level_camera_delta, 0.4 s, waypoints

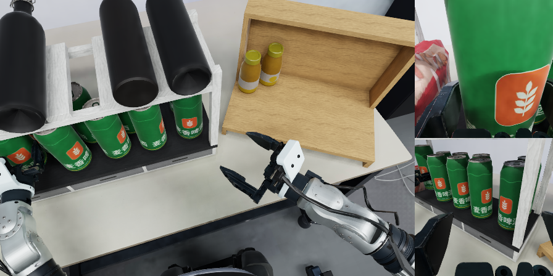R 58 470 240, -80 5 59, 59 2 80, 85. L -398 532 280, -31 4 95, 95 -1 31, 65. Camera 681, 0 87 50, 100 0 0

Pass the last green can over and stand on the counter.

R501507500497500497501 L500502500503500503487
